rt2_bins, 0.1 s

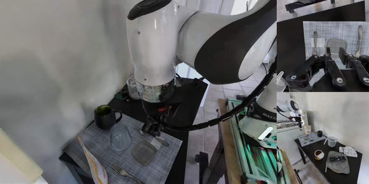R 378 281 191, -5 -17 -98, 19 97 -18, 21. Camera 315 571 530, 34 -76 -55, -92 -38 -4

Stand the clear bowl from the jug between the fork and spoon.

0 128 128 128 128 128 128 187
